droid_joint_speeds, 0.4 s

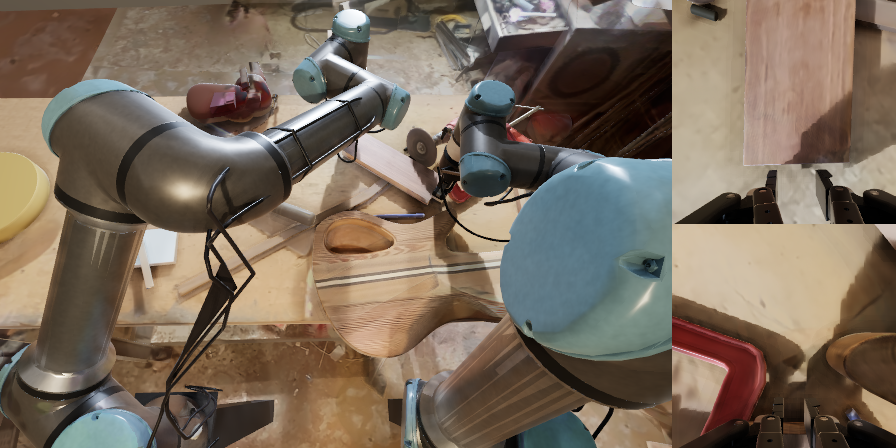R joints 79 -74 117 -132 -90 -64, 513 -278 37, -2 -1 -100, -80 60 1, 20. L joints 54 -41 63 -111 -91 -91, 711 -46 36, -1 0 -100, -82 57 1, 35. Camera 77 1 757, 45 -2 -90, -1 -100 1

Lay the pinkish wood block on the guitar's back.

[0.03, 0.03, -0.03, 0.01, 0.00, 0.03, 0.78, -0.02, -0.01, 0.02, -0.01, 0.00, -0.02, 0.60]
